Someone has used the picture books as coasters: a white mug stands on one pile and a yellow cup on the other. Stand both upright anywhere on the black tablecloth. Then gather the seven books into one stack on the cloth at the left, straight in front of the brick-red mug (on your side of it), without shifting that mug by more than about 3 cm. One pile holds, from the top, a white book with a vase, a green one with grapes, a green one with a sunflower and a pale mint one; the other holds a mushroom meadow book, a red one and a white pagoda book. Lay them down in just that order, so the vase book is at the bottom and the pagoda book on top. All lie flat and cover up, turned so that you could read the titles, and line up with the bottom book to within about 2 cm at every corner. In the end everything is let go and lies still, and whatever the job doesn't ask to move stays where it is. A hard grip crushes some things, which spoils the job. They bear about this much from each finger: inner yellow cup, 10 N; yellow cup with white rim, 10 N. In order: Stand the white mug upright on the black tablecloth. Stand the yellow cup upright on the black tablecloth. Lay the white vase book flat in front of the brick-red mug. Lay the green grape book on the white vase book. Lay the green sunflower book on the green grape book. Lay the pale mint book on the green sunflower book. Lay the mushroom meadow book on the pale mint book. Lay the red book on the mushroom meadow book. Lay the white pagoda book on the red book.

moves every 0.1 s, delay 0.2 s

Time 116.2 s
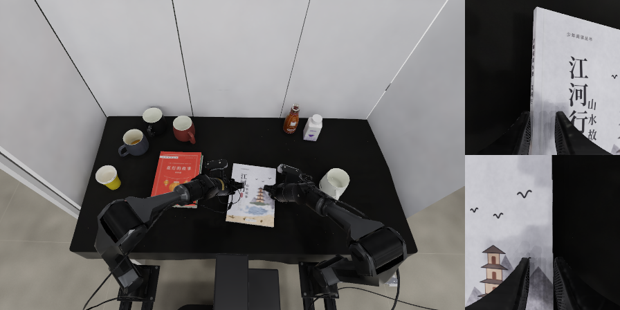C559 R540728351472588538593535486019 L503727357539584539592462490020

R448473516505498507500 L475481505501500497500
R445475517505498507500 L472485504
R445476516506498507500 L472488504500500498500
R443478516506498507500 L471491503
R441479516506497507500 L469493502499500499500
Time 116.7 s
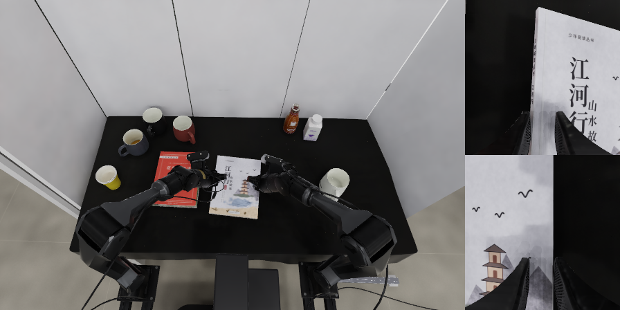C559 R525722356470588538593536488019 L488721361538583540592462493020

R442479515506497508500 L469495500
R441480515505497508500 L469497499497501499500
R440480515505497508500 L467499498496502499500
R441481514505497508500 L469500497496502499500
R440481513505497508500 L469501495496502499500
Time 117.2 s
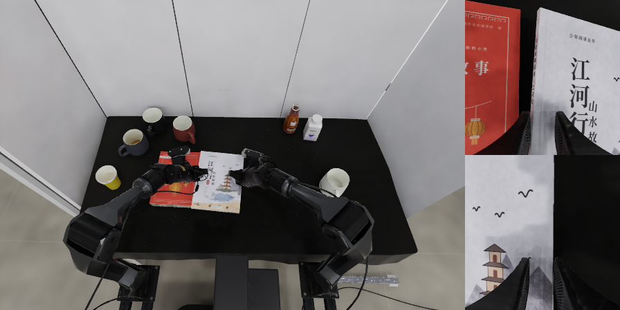C559 R509721360469588537593536490019 L472720366536583542592462495020

R439482513505496507500 L469503494495503498500
R441482512505496507500 L471503493494503498500
R441483511505496507500 L471504493494504497500
R441484511505497507500 L471506493494504497500
R443485510504497507500 L474507493494505497500
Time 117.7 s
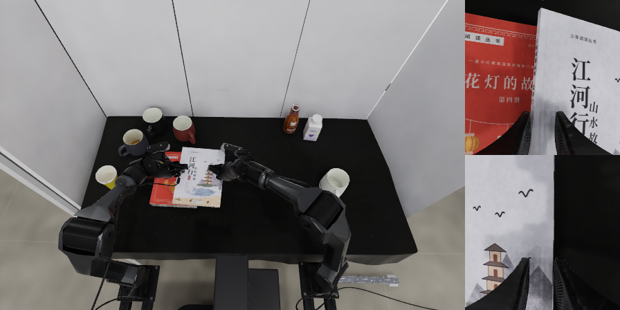C559 R492721366468588536593537493019 L454720370534583543593463497020

R446488509504497507500 L477510493493505496500
R451489508504497506500 L482511493493505496500
R455489506504498506500 L486510493494505496500
R460488504503498506500 L491508492494505495500
R466486502503498506500 L497506490494505495500
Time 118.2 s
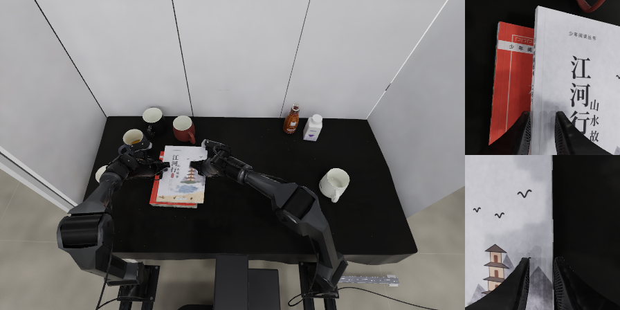C559 R476723370467588535593537496019 L438723373533584543593464499020

R474488500504498506500 L505507488494505495500
R480490497504498506500 L511509487494506495500
R483491496503499506500 L514511486494506495500
R483491497504499507500 L514511486494505495500
R482492497504498507500 L513511486494504495500
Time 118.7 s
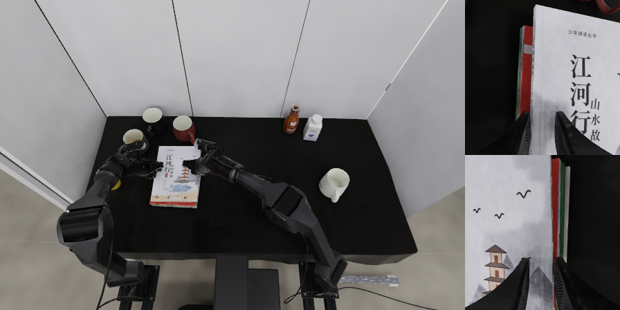C559 R470725372467588535593536496019 L433726374533584542594465498020

R482493498504498507500 L513512485494504495500
R482492498504498507500 L513512485495504495500
R482490498504499507500 L514509485495504495500
R482487498504499507500 L514507485495504495500
R482486498504499507500 L514504485494504495500
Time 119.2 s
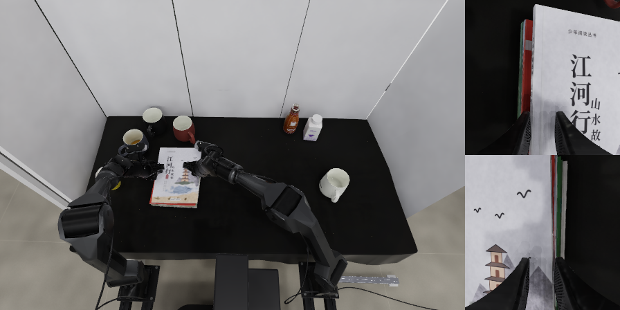C559 R470728372467588534593536496019 L433729374533585542594465498020

R482485498505498507500 L514504485494504495500
R482485498505498507500 L514504485494504495500
R482485498505498507500 L514504485494504495500
R483484498504498507500 L514503485494504495500
R483484498504498507500 L514503485494504495500
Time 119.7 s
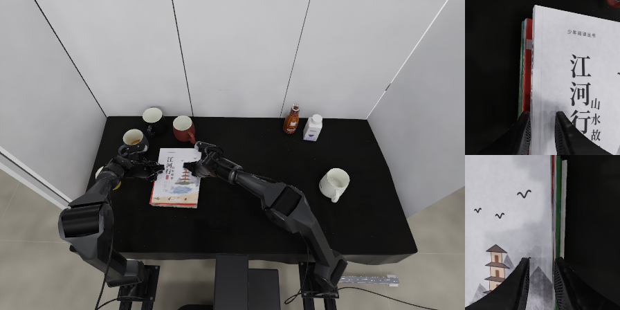C559 R470729372467588535593536496019 L433730374533584542594465498020

R483484498504498507500 L514503485494504495500
R482485496504499507500 L514506485494504495500
R481487495504499507500 L513509485494504495500
R483493495504499506500 L512513486494504495500
R485497495504498505500 L511516486494504495500
R488497496503498503500 L509513487495503496500
R490496497503498502500 L506510488496503498500
R494495498502499501500 L503507490496502499500
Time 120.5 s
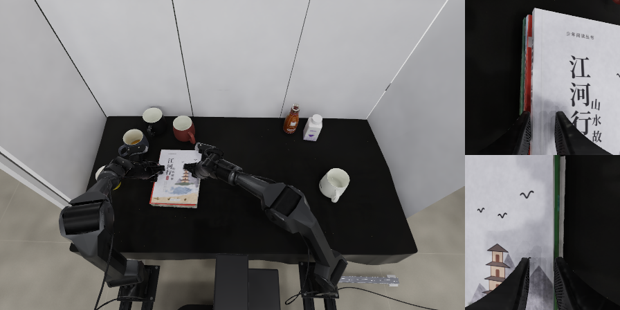C559 R470731372467588535593537495019 L433732375533584542593464497020

R498496498502499499500 L499506493496501500500
R501496499501499499500 L497504494497501500500
R504496499501500498500 L494503496497501501500
R506494499 L492500496497501501500
R508492499 L490496495
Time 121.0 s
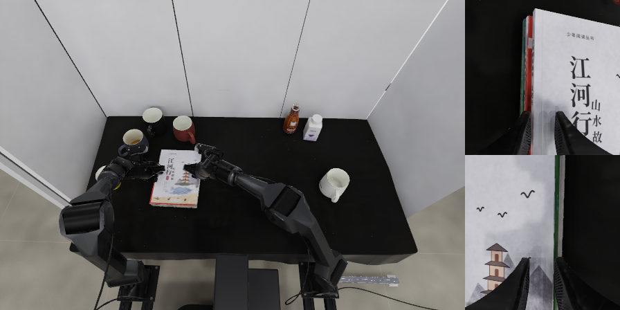C559 R470731372468588535593536496019 L433732375533584543594465497020

R509486499 L492488494
R509480499 L493482493
R515467500503501498500 L489469491500500498500
R520456501506502498500 L483459490503499498500
R527450501509503499540 L476456491505498499540
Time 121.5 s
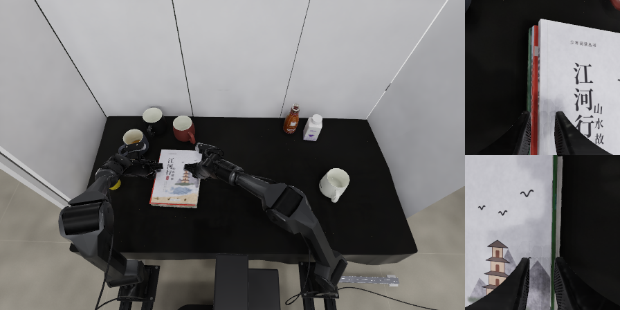C559 R472729371468588535593535496018 L431729376532585542594467497020

R533452500510504499540 L472457491506498499540
R526470500506504498540 L479472491503499499540
R516484501504502499540 L489486491501500499540
R509494501502501499534 L497495491499501499534
R507497501501501498517 L500497491498502499517
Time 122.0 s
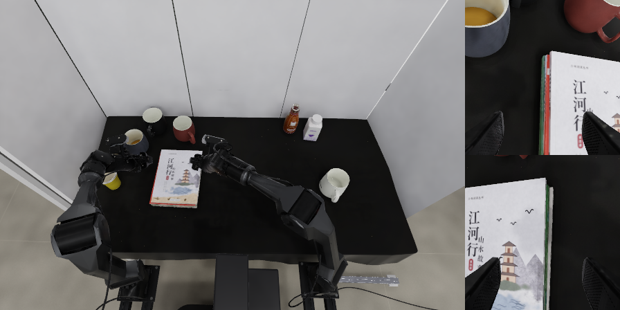C559 R479713371469584544593536497073 L422714376529581551594467498074

R505495502 L500498491498502499500
R505494503 L500498492498502499500
R504494502 L500498493
R504495501 L500499496
R502497501 L499500497
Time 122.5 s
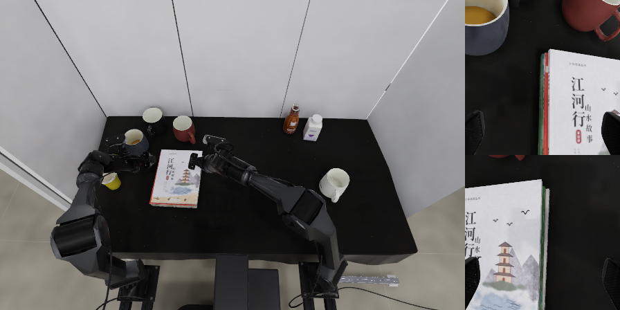C559 R480713371470585544594534497098 L422713374531581550594466497099

R501498501 L499501499
hold
hold
hold
hold
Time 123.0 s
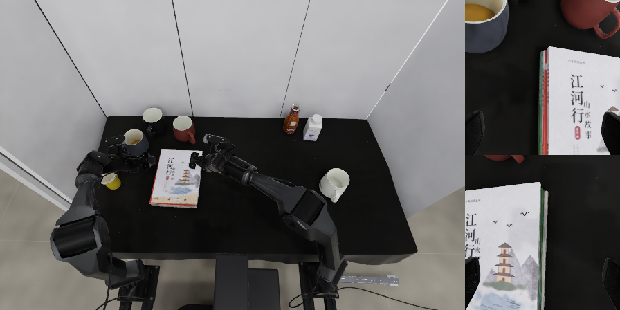C559 R481712371471584545594534497098 L422713374531581550594466497099

hold
hold
hold
hold
hold
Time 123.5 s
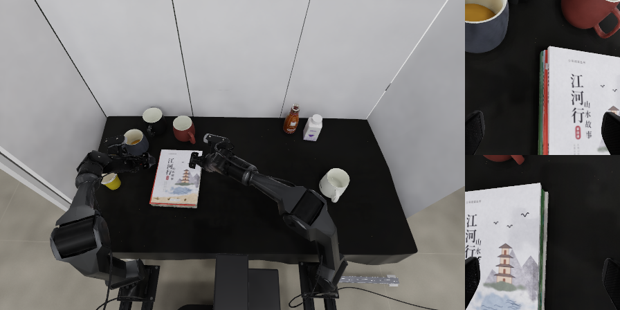C559 R481712371471584545594534497098 L422713374531581550594466497099

hold
hold
hold
hold
hold
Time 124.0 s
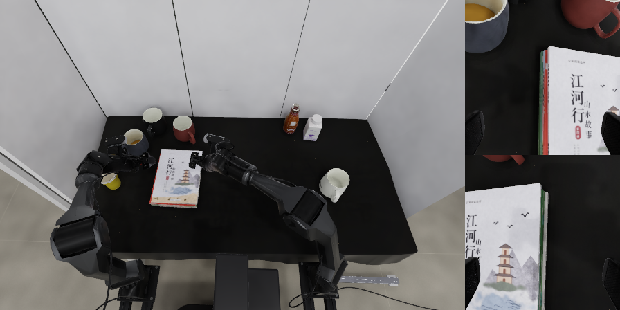C559 R481712371471584545594534497098 L422713374531581550594466497099

hold
hold
hold
hold
hold
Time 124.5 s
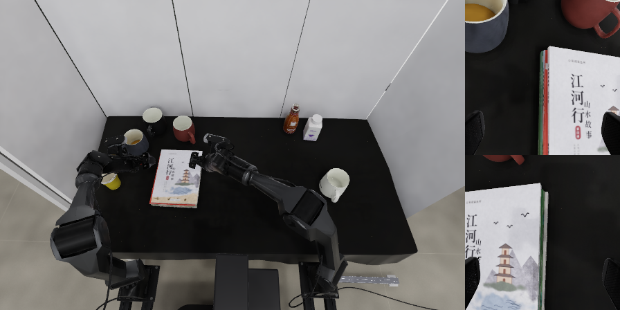C559 R481712371471584545594534497098 L422713374531581550594466497099

done
